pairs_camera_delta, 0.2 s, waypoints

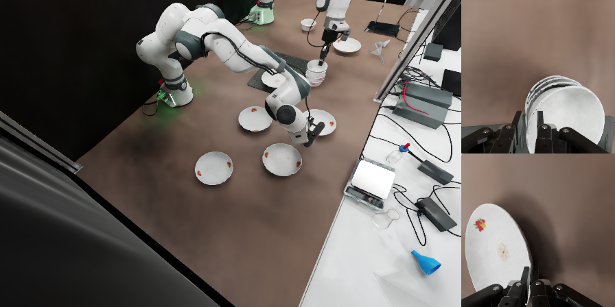R 378 -112 1033, 52 7 85, -54 80 27, 5. L 521 -523 1192, -3 74 67, -50 57 -65, 21. Camera 860, -8 -55 -83

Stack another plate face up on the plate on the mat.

R: position x=-2 y=+1 z=+1 rotation rx=+0.0 ry=-0.4 rz=-0.3 grip=-5 | L: position x=-2 y=-2 z=-1 rotation rx=+0.4 ry=-0.1 rz=+0.1 grip=+1
